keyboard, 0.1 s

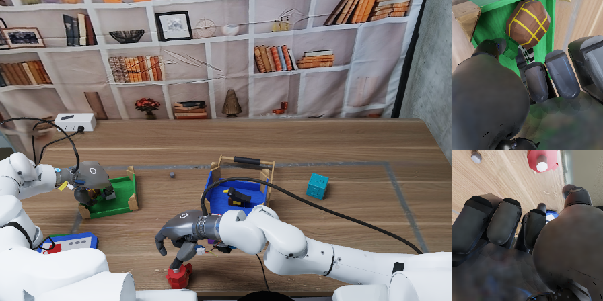R -149 827 498, -22 97 -13, 54 0 -84, 32, tips -62 -142 232, -59 -184 231, -28 -136 138, -7 -141 132, 7 -152 120. L -410 919 765, -26 94 23, 58 -4 82, 14, tips -60 156 217, -62 182 219, -32 148 126, -15 158 120, 5 162 111. Camera 963, -1 68 73, 100 1 0

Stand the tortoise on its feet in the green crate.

R> d1 f4 w1 z2 L> x14
